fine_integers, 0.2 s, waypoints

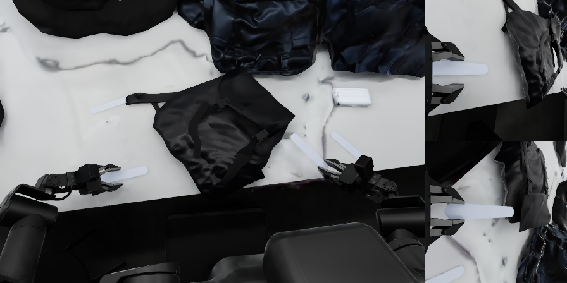R 270 -334 75, 52 49 -70, 68 -73 0, 29. L 276 395 40, 13 -70 -70, -98 -19 0, 46. Camera 168 166 955, 23 -11 -97, -7 -99 10
26961,-33435,7474,-24755,-9725,-10428,2896,27585,39513,3960,19408,-16025,8126,4631

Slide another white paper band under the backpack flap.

27279,-33219,6429,-24732,-9737,-10447,2225,27583,39905,2856,19429,-16030,8185,4696
